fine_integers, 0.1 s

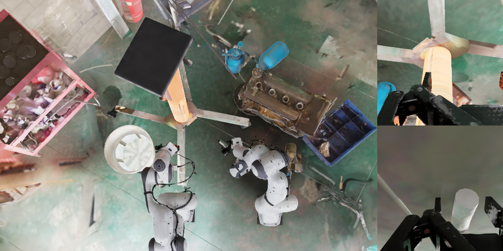R 413 2 16, 32 42 -85, -78 62 1, 60. L 349 363 404, 48 1 -88, -1 100 1, 87. Camera 1 7 2567, 21 10 -97, 2 -99 -10
41296,170,1605,-11396,23649,3340,5968,34927,36252,40415,-157,26442,168,8717

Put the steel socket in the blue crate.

41489,295,1417,-11388,23626,3313,5990,34926,36252,40415,-157,26442,168,8780
